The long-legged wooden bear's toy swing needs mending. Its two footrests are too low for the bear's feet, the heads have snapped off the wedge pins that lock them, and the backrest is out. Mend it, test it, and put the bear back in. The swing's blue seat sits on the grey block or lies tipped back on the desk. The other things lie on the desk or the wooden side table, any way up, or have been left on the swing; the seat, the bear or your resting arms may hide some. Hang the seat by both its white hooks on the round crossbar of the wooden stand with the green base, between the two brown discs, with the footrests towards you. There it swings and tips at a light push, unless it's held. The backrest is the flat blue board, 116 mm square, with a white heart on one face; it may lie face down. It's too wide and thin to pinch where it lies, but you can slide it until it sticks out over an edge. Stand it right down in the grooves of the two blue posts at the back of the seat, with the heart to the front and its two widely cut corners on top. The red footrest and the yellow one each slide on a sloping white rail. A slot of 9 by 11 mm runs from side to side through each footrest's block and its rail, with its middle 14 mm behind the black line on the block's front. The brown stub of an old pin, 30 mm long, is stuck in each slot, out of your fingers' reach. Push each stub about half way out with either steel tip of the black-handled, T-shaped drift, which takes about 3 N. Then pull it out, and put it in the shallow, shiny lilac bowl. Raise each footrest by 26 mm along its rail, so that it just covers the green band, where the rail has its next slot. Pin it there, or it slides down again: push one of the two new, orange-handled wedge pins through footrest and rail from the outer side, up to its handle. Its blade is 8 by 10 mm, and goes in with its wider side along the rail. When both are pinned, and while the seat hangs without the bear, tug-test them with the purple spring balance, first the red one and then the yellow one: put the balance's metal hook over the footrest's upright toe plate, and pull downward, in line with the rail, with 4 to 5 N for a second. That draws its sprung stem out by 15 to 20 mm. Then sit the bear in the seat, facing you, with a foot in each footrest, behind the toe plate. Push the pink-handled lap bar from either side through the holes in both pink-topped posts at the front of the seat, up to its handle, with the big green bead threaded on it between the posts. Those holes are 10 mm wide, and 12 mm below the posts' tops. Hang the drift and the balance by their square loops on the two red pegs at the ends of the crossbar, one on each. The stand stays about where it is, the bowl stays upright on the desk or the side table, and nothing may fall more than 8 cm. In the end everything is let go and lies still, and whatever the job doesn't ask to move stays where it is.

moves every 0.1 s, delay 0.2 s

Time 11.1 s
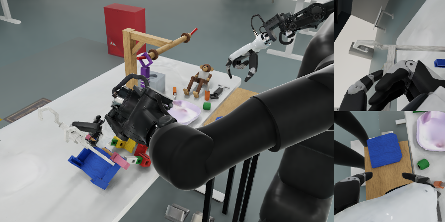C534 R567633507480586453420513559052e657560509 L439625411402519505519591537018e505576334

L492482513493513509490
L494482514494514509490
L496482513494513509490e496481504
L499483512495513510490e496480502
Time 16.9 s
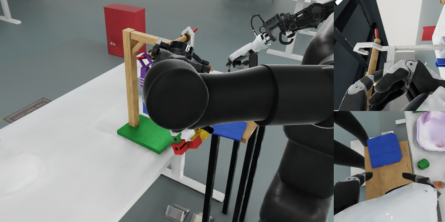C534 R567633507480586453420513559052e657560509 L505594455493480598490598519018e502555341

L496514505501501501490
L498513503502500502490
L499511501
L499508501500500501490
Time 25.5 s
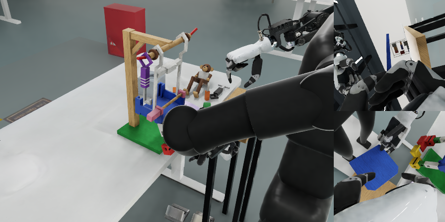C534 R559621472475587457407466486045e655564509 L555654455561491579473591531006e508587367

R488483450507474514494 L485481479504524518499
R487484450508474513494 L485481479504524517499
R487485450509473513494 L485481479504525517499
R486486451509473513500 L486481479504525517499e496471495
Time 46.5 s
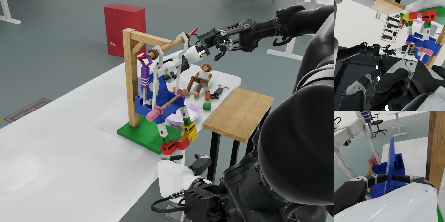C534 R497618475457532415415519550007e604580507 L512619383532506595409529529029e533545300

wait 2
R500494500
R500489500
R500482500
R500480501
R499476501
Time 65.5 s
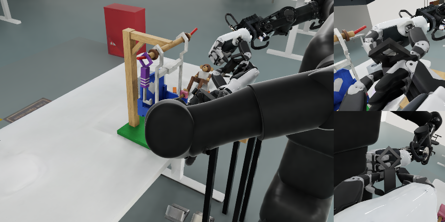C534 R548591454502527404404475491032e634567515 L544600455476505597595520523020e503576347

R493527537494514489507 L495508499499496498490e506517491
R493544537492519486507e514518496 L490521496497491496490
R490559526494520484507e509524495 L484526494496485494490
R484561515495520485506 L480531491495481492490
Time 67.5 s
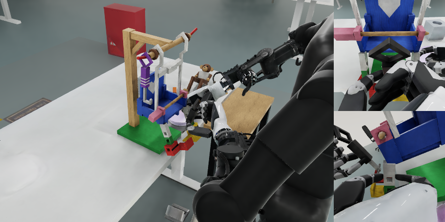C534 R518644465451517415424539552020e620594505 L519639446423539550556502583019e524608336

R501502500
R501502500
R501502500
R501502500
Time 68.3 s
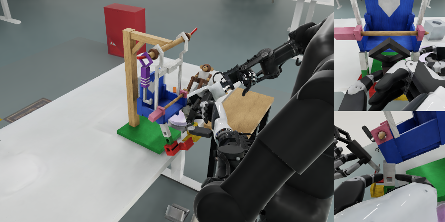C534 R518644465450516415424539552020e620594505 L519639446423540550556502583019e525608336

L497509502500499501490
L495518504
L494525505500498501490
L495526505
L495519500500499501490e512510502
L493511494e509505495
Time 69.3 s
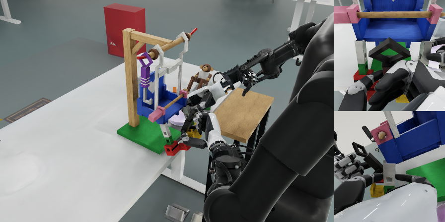C534 R518644465450516415424539552020e620595505 L515649446421537549554502584019e530612337

L496501495
L497501497
L498500499
hold
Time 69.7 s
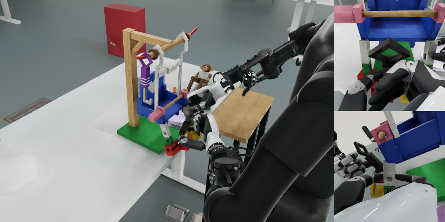C534 R518644465450516415424539552020e620595505 L514649445421537549554503584019e529612336

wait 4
L499500498
L498500497
L498500496
L497501496
L496501495
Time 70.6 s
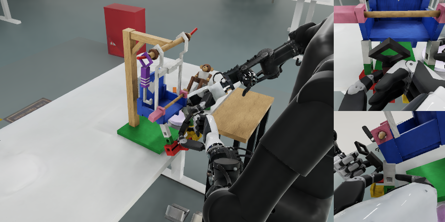C534 R518644465450516415424538552020e620595505 L513649444421537549554503584019e529611336

L495501494
L495501494e505501493
L495502494e506502493
L496503493
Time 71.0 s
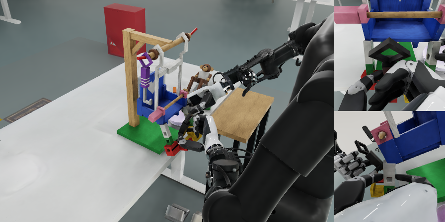C534 R518644465450516415424538552020e620595505 L512649443421537550554502584019e529611334

L496503493
L496502496
L497501498
L498501499
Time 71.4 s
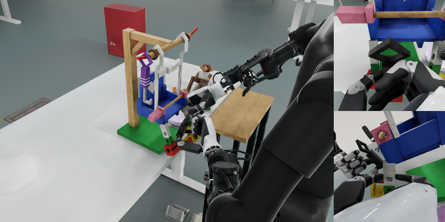C534 R518644465450516415424538552020e620595505 L511649441421537549554502584019e530611332

L498501499
L498501499
L498501499
L498501499
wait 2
L499500498
L498500497
L498500496
L498499496
L499499498
hold
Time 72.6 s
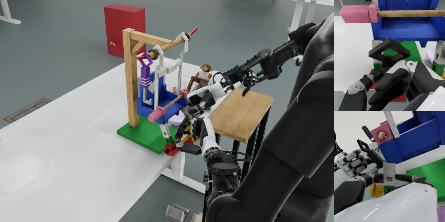C534 R518644465450516415424538552020e620595505 L510650440421537549553503585019e530610332

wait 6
L505500506
L510501513
L514500519
R502501499 L518499522
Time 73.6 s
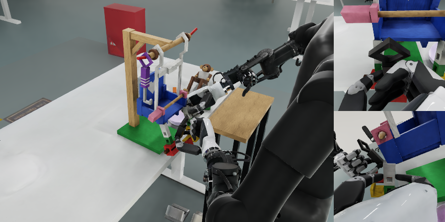C534 R518644465450516415424538552020e620595505 L510650441420537547552503585019e530611333

R502501499 L518499522
R502501499 L518499522
L514498517e510509512
L512498513e509507508
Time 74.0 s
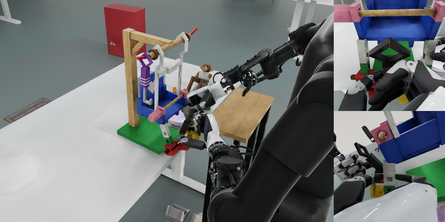C534 R518644465450516415424538552020e620595505 L515650448420537547552504585019e532614338

L510501508
L510500507
L508500505
L507499504
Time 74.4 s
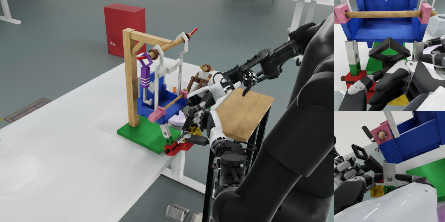C534 R518644465450516415424538552020e620595505 L517650451420537548552503585019e534616340

L506500503
L506499503
L506499503
L505499503
L504499502
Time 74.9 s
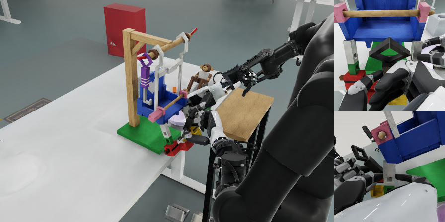C534 R518644465450516415424538552020e620595505 L518650451420537548552503585019e534616341

L503499501
L502499501
L502500501
L502500501
L502500501
hold
L500498498
L499497494
L500498496
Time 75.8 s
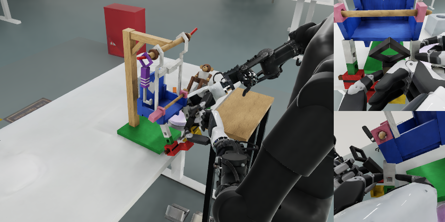C534 R518644465450516415424538552020e620595505 L518650451421537548553503585019e534616341

L499501499
L499502501
L499501501
L498501500
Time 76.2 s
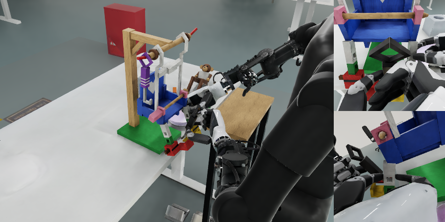C534 R518644465450516415424538552020e620595505 L519649451421537549554502584019e534616340

L498501500
L498501500
L498501500
L498501499
L498500499
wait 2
L499500501
L500500502
L502500504
L503500505
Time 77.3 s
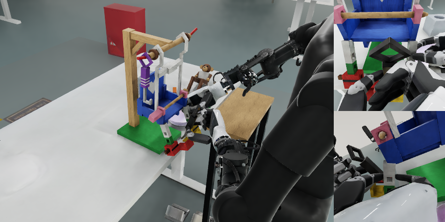C534 R518644465450516415424538552020e620595505 L519649452421537549553503585019e534616341

L500500500
L500500500
hold
hold
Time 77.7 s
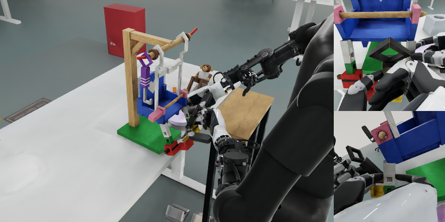C534 R518644465450516415424538552020e620595505 L520649452421537549553503585019e535617342

hold
L501500502
L503500504
L503500504
L504499504
L504499504
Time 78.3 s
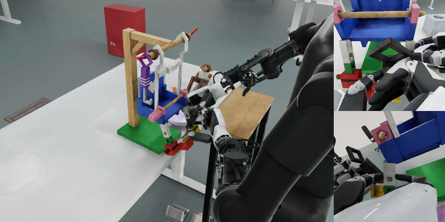C534 R518644465450516415424538552020e620595505 L520649453421537548553503585019e535617342

L504499504
L504499505
L504499505500499501490
L504499504
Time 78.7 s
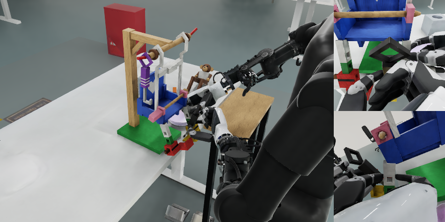C534 R518644465450516415424538552020e620595505 L521649454421537548553503585019e536617344

L503499503
hold
hold
hold
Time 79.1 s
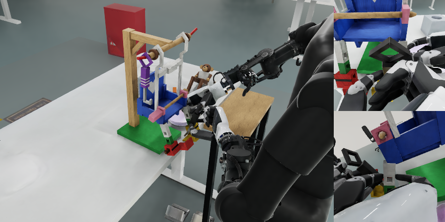C534 R518644465450516415424538552020e620595505 L522649455420537547552503585019e536618344

hold
R500501499500500499538 L496500493
R500501499500500499538 L491500486
R500501500500500499524 L487501482
R498496501500500501507 L486502481500500499490
R498496501500500501460 L490497485
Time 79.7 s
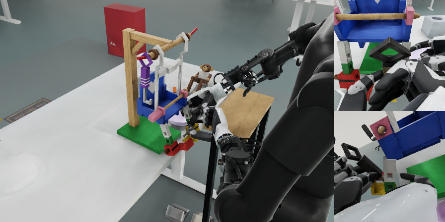C534 R519646465451518415424540552044e620595505 L520648452420536548553503585019e535616342

R498497501500500501460 L493492487500501499490
R498497501500500501474 L500480490
R498497500500500501486 L503472491
R498497500500500501538 L505469492502504504490e497492483
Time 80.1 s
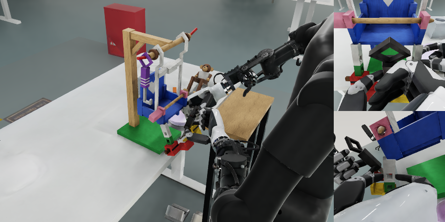C534 R519646465451518415424540552020e620595505 L518645448422537550554502584019e533614336

R498498501500500501538 L503471491504508507490e495489482
R499498500500500501524 L513470500505514511490
R502503499500500499507 L522462511506519515490
R507501509 L532460522508521514490
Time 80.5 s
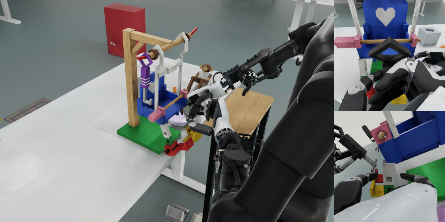C534 R518644465450517415424539552044e620594505 L522632446425527560563503577019e529610332

R513499519 L536462527511521512490
R516495526504496500500 L537472529511519511490
R516492526508492500500 L535480529509516511490e498507530
R516479527513485506496 L527487524506512508490e502508524
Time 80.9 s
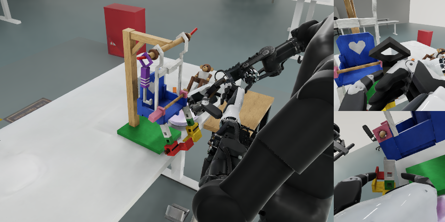C534 R523644470453518413422538550045e622591507 L536618456443505582582508556019e524608338

R517469526516479511500 L519491518503507506490
R518463522518479513500 L509496509501503503490
R519462516519479513500 L504498503
R521461507520479513500
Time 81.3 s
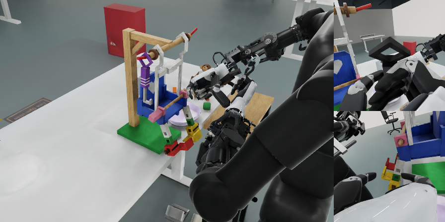C534 R530633479474533409407518533045e626581512 L545614463453496588587513547019e523609345

R521460503520480513500
R522461494522480512494
R521462489524481511494
R520462481524481510500
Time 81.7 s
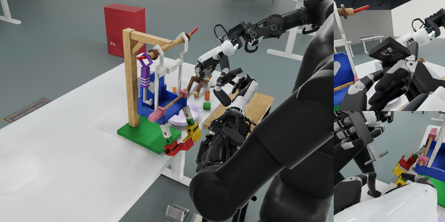C534 R539618480493557418400495505045e630569514 L545614463454496588588513547019e523609346

R520465476525482509500
R516471473522482508500
R512475472519481506500
R505483478513485504500
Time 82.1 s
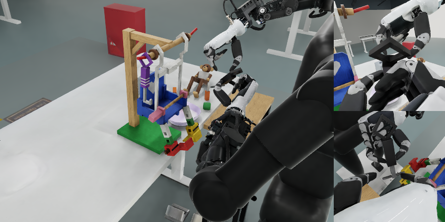C534 R547605471504581441404486474043e634558515 L545614463454496589588513546019e523609346

R500488484507488504500
R500495492502493502500
R499498497
hold
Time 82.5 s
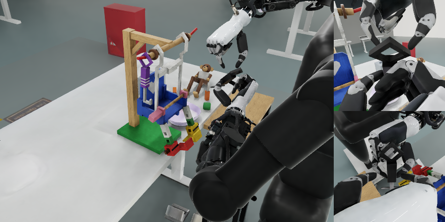C534 R549601464509588453411486456043e632555515 L545614463454496589588513546019e523609346

hold
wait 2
R501507497500499499500
R502514493500498498500
R502517491500498498500
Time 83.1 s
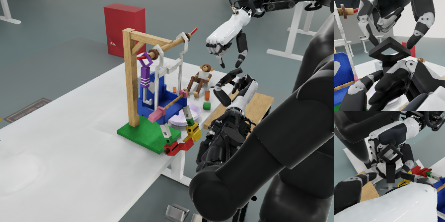C534 R549601464509588453411486456043e630555515 L545614463454496589588513546019e523609346

R502516492500498498500
R502512494
R502509495
R502506498500499499461
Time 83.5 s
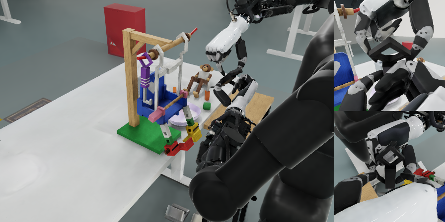C534 R549606461513588453412488453043e629557515 L545614463454496589588513546019e523609346

R502504499500499499461
R501502500500500499486
R501502500500500499486
R501502500500500499486
